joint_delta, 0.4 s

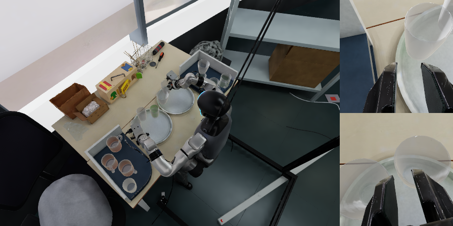R joints -72 -46 32 8 94 67 -50, 411 -128 153, 76 1 -65, 21 -95 23, 18. L joints -18 77 9 -13 -75 58 -3, 331 253 133, 76 -21 -62, -28 -96 -2, 21. Camera -148 498 1164, 34 -39 -85, -76 -65 0

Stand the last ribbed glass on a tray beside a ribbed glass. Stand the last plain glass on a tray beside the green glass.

R548421416509505539502501 L789504811484569463330500
